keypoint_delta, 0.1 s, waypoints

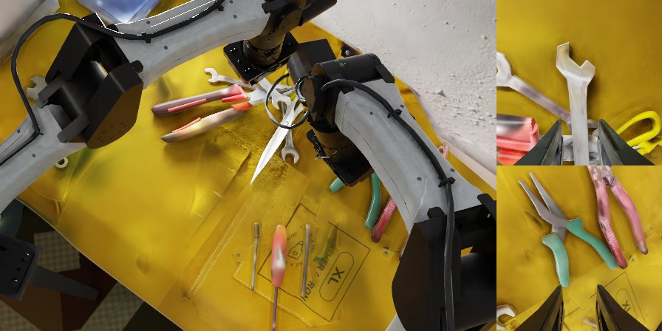R 273 758 221, 46 89 -10, 49 -34 -80, 31. L 133 807 395, 9 99 6, 82 -11 57, 31. Camera 845, 14 95 27, 99 -14 0

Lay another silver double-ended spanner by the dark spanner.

R500456499492503514497505505 L502516502503500500495500495
